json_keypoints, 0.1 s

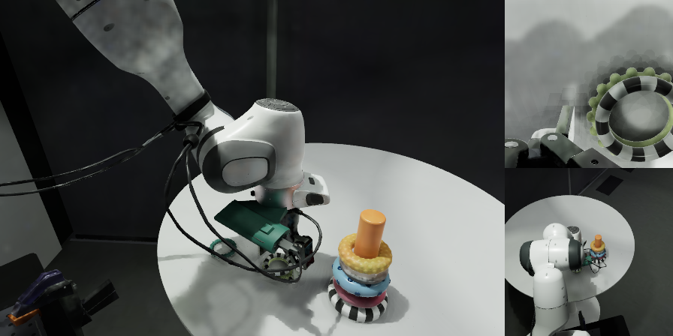R 546 -181 12, 0 0 -100, -2 100 0, 88. Camera 193 -489 500, 60 64 -48, 72 -69 -3
{"arm": {"points": [545.5, -180.2, 132.3, 547.1, -234.4, 12.5, 545.0, -126.8, 12.1]}}

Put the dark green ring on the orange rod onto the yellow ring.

{"arm": {"points": [541.6, -172.7, 162.7, 543.1, -226.8, 42.9, 541.1, -119.3, 42.6]}}
